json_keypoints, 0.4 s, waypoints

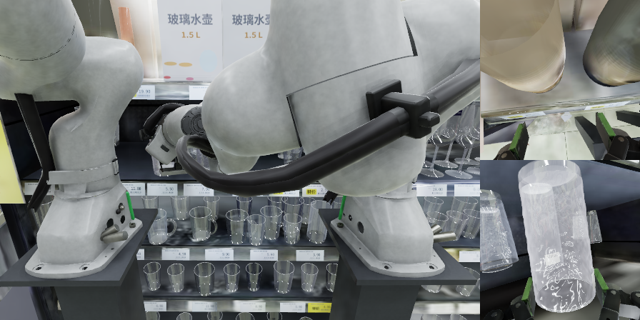R 280 228 148, 84 46 -27, -48 88 0, 73. L 245 516 392, 49 -1 -87, 0 -100 1, 88. Camera -521 0 357, 94 -1 -35, -1 -100 1
{"right": {"points": [178.6, 172.3, 180.8, 302.2, 187.3, 148.3, 257.5, 268.8, 148.6]}, "left": {"points": [186.3, 517.3, 496.9, 245.5, 462.1, 393.2, 245.2, 569.7, 391.6]}}

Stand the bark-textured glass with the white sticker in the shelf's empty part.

{"right": {"points": [199.6, 233.9, 182.4, 311.7, 273.9, 152.3, 283.9, 318.0, 152.4]}}
